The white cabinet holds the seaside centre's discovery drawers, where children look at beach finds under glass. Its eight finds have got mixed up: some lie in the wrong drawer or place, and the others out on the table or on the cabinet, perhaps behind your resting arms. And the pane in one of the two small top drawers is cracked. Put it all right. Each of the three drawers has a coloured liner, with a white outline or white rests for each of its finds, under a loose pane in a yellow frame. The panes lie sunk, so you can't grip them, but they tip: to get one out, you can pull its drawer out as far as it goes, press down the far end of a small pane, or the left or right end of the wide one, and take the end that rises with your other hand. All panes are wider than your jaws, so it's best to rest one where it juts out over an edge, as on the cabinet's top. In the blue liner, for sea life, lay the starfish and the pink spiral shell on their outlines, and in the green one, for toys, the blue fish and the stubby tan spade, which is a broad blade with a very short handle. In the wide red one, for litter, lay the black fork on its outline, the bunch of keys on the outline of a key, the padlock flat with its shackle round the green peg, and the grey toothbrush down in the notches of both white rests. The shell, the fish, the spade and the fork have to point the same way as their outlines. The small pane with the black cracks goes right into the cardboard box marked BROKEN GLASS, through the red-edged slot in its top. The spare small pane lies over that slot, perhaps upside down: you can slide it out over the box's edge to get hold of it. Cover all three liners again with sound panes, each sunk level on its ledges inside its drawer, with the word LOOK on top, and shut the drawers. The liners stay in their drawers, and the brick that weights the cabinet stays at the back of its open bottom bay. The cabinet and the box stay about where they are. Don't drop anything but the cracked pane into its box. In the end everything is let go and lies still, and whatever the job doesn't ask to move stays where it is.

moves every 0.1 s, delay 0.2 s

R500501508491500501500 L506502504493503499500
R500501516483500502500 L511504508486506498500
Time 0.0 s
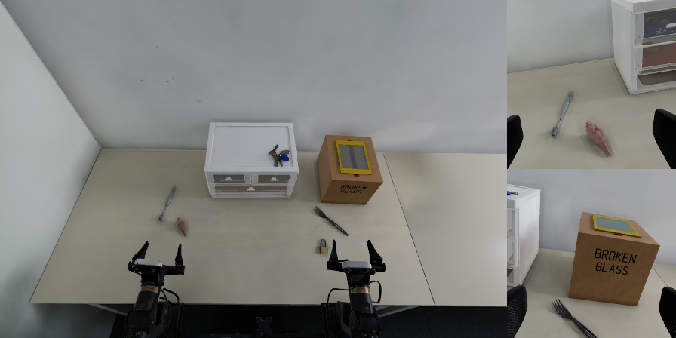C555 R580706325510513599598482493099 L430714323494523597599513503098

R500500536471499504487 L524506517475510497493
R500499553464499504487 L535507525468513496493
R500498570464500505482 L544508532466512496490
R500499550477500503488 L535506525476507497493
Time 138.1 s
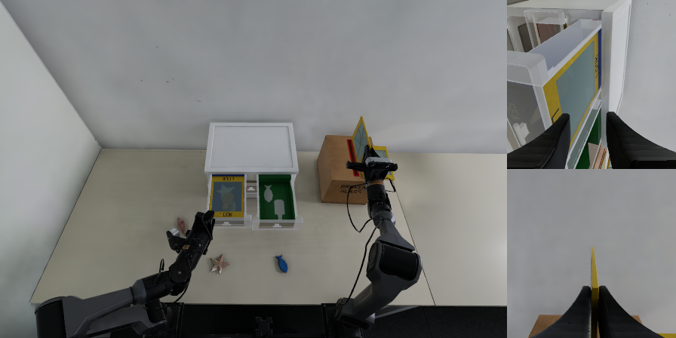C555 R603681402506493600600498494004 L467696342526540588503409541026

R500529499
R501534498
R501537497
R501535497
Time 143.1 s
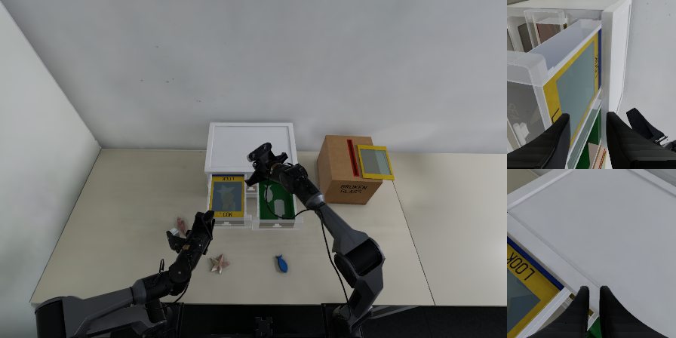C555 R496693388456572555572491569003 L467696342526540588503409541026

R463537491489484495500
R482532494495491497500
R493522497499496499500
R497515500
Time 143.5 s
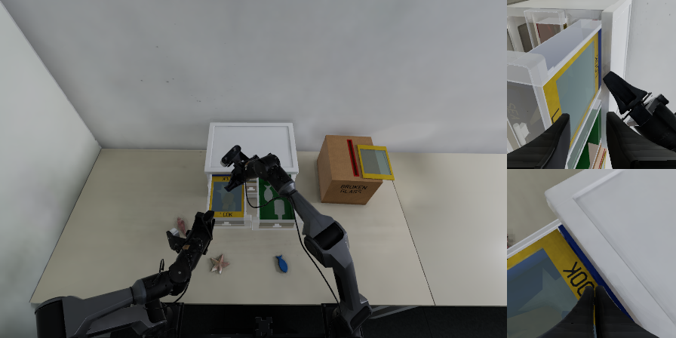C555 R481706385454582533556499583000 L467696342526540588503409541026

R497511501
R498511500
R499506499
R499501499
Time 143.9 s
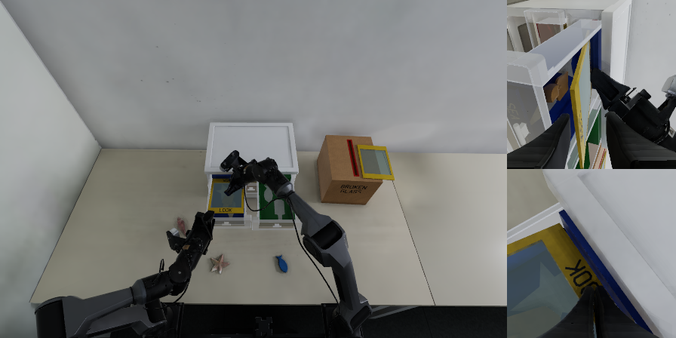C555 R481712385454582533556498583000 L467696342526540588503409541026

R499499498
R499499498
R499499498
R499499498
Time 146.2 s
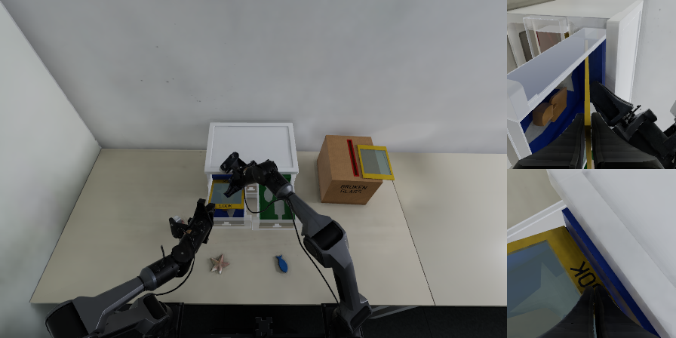C555 R480712384453582533555498583000 L466698352524546586503412547004

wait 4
R503487501499501500500
R506474501
R516469496498501500500
R527470493498502499500
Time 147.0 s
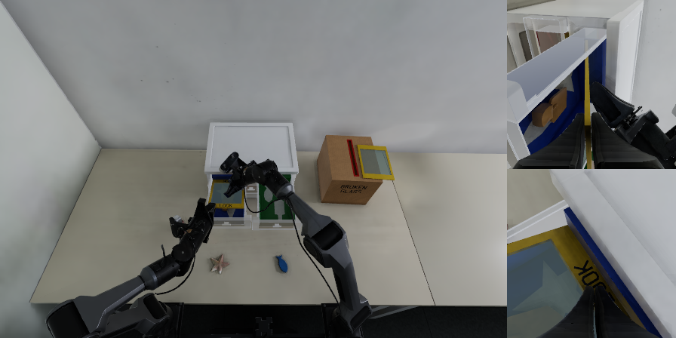C555 R480709383453582531554499584000 L466698352524546586503412547004

R550481484496503498500
R566488474494504497500
R576495468493504498500
R578497466494505499500
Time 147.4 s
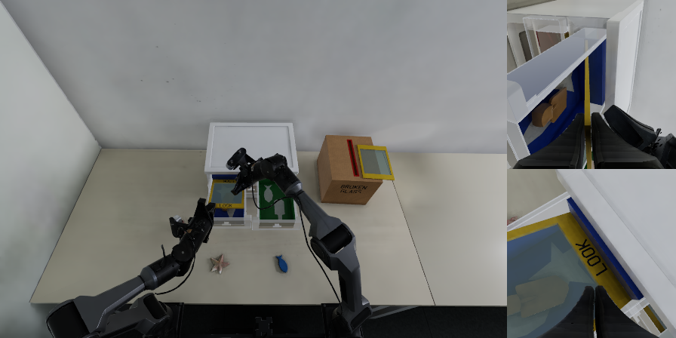C555 R493703378456585528556502583000 L466698352524546586503412547004

R578497466496507501500 L501497498502500500496
R577497466498509502500 L502493497505501500496
R576497466501512504500 L501490495507501499496
R576497467503514504500 L501486493509501498496
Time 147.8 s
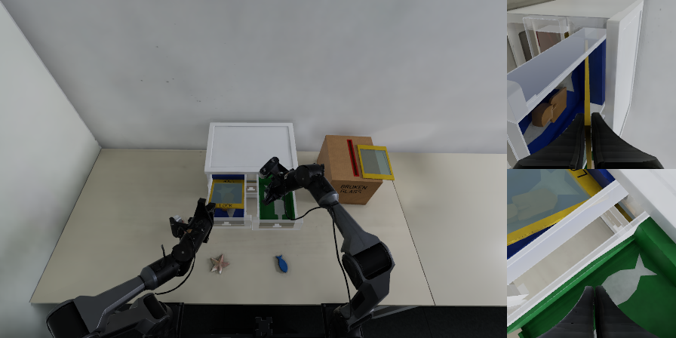C555 R520702365458588524562508578000 L467698352524545586504411546004

R576496469506518504500 L501479487511501498496
R576496470508520504500 L501471481513501497496
R576496470511525503500 L501470482513500497496
R577496470513528502500 L501471484512500497496
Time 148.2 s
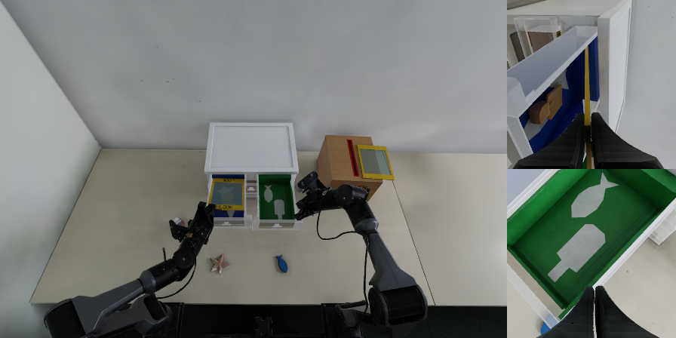C555 R546701352460585534575510565000 L467695349524538589505408538004

R572496473514531500500 L499479490509500497496
R568496475515531498500 L495487496506499498496
R551497482512525497500 L494491499504498498496
R538497488509519497500 L495493499503498498496
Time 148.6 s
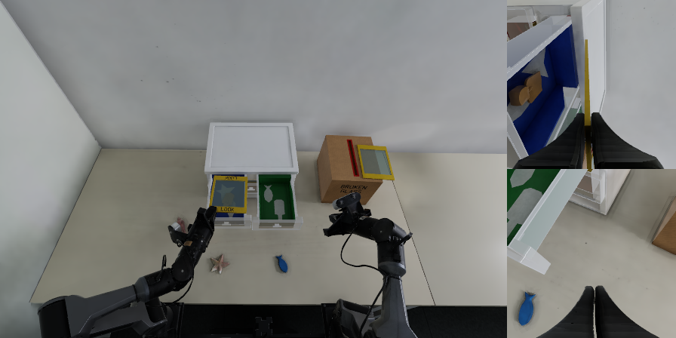C555 R571701341474578556593504538000 L468690345527530591505405530004

R521497495505511498500 L495493499503498498496
R512497499503506498500 L495493499503498497496
R506497501502503499500 L496494499502499498496
R505498502502502499500 L498496499
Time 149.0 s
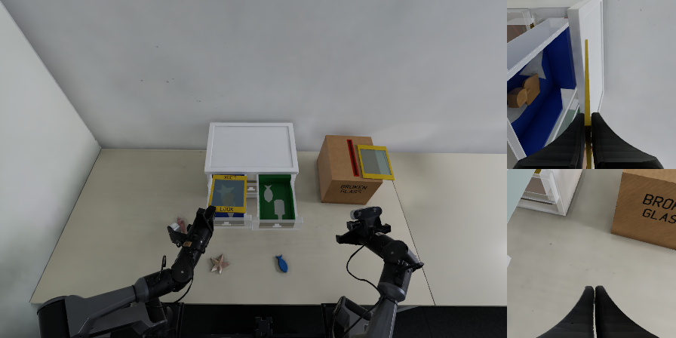C555 R579700337484575564597500524000 L468689345526529592504404529004

R505498502 L499498500
R504498502
R503499502
R502499501
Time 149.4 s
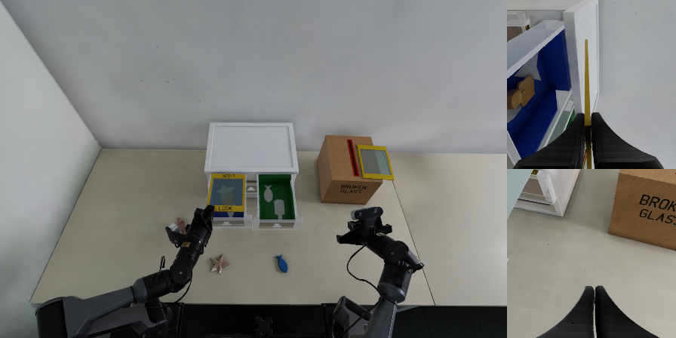C555 R580700337485575565597500523000 L467688345526528593503404528004

hold
hold
hold
hold
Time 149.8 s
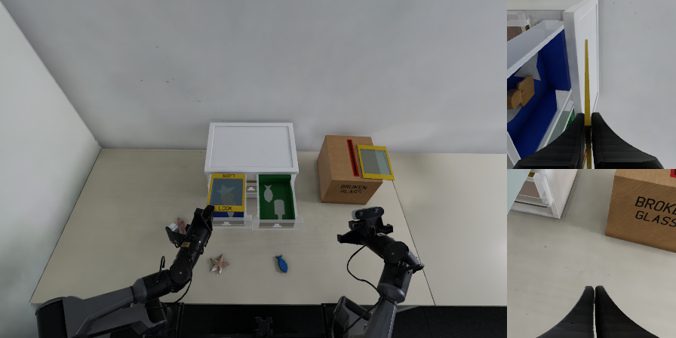C555 R580700338486574566598499522000 L467688345526528593503404528004

L487505499507500500496
L473509499514499500496
L463513503517499498496
L459512508518499496496
L471506527512500496496
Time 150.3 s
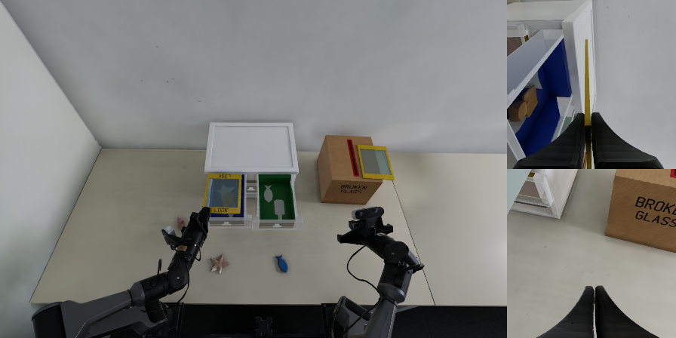C555 R580700338486574566598499522000 L460692345525518595505402517004

L487501544506502496496
L496498558503502497496
L496496565503501497496
L494493567504500497496
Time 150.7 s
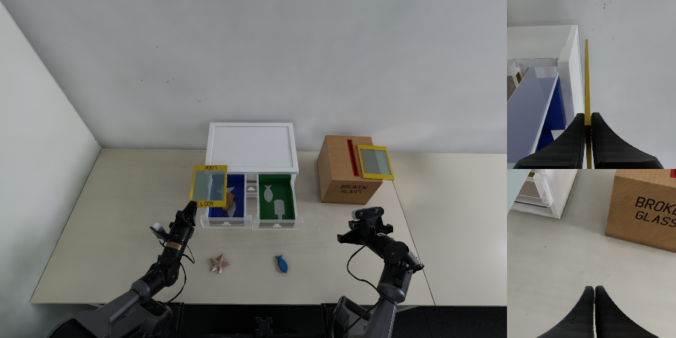C555 R580700338486574566598499522000 L452696357525511596504401510004

L493491568504500497496
L492492567504500497496
L492493566503499497496
L492502550503499497496
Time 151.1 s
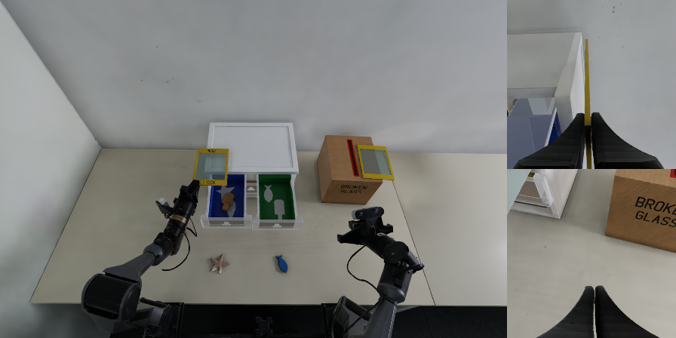C555 R580700338486574566598499522000 L451697379526510596504401510004

L493510534503499497496
L494513518502499497496
L496509509503499497496
L496503505502498497496
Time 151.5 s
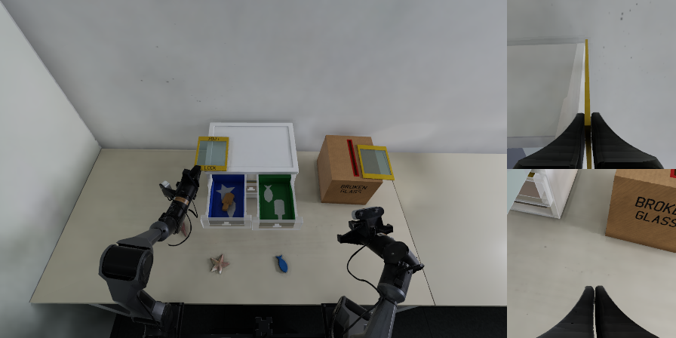C555 R580700338486574566598499522000 L450701392526510596504400509004

L495501504501498497496
L495501503501498497516
L496501503501498498516
L495501503501498498511
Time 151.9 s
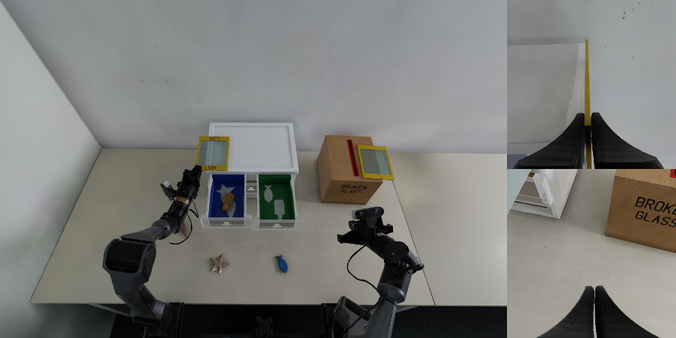C555 R580700338486574566598499522000 L450701392527508596503400507008

L495503503500498498500
L495503503
L496502502
L497501501
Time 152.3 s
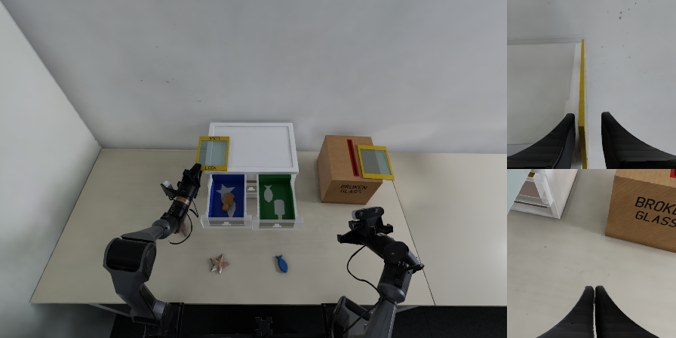C555 R580700338486574566598499522000 L450701392527507596502400506019

L498501501
hold
hold
hold
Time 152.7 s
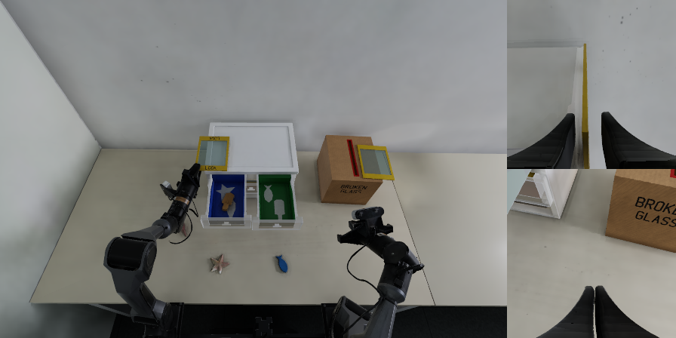C555 R580700338486574566598499522000 L449702393525507596501400506019

hold
L501500487
L502501475
L503498465498501505500
L505492462498502511500
L514486468495504524506
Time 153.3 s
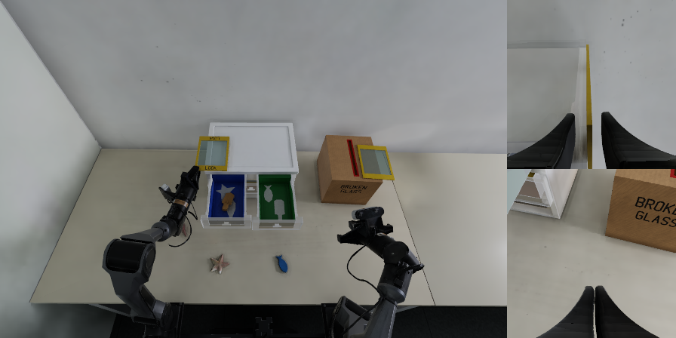C555 R580700338486574566598499522000 L448702388524507597501400507019

L520485475491507535506
L526492479487510542507
L529496480485513543505
L532501478484516544506
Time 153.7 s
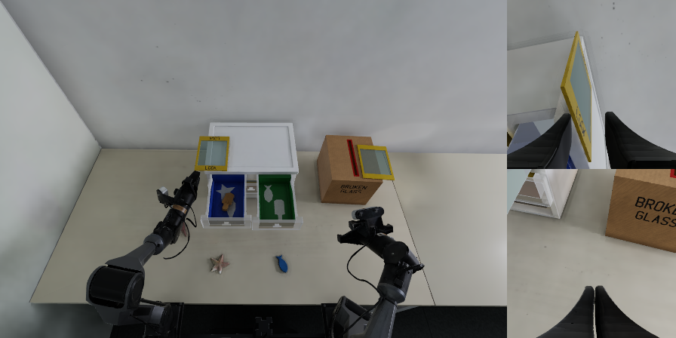C555 R580700338486574566598499522000 L452695379525521594531406513026

L531504477484517544500
L525505478485517540506
L517504482489514529500
L518504481488517528500
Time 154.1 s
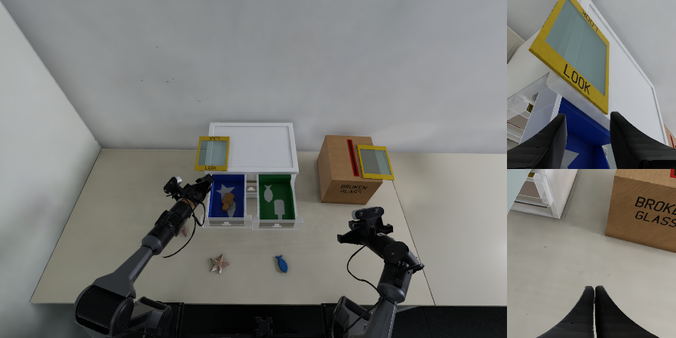C555 R580700338486574566598499522000 L463695374525549584572433517034

L523505479485520529500
L526506478482524534500
L524513478479525536507
L520517478478526537507
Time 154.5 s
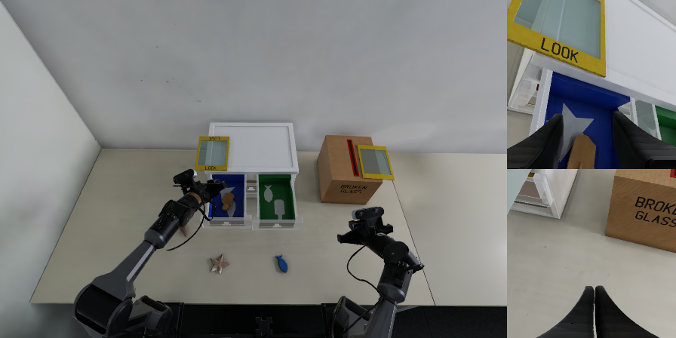C555 R580700338486574566598499522000 L471694370524567571591460508036

L515521480478525534506
L510523482478523532500
L505520485482517524500
L502515488487513518500
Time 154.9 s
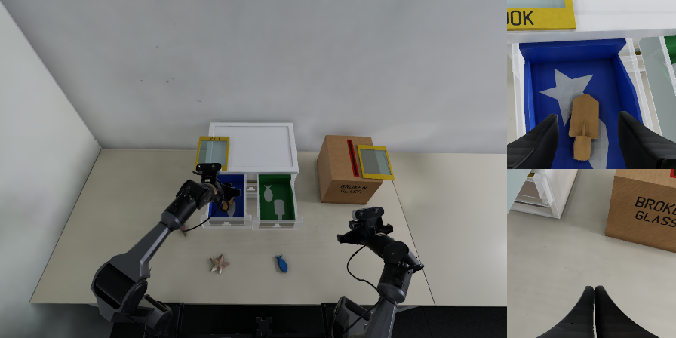C555 R580700338486574566598499522000 L478699365512587547599494486045

L500509491492507510500
L499504494496504506500
L498502495498502504500
L499501496499502503500
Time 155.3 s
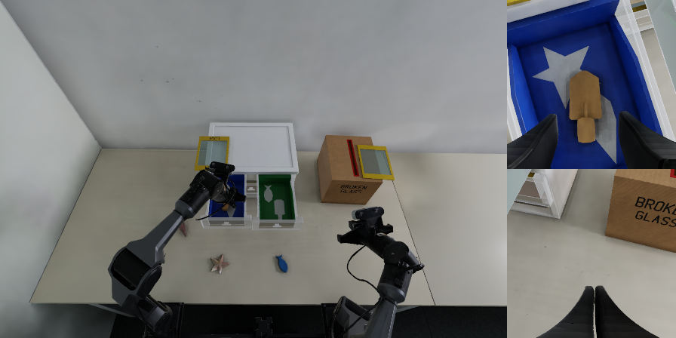C555 R580700338486574566598499522000 L479702363505593536597504477045

L499501496499502503500
L499501496499501503500
L499501497
L499501498
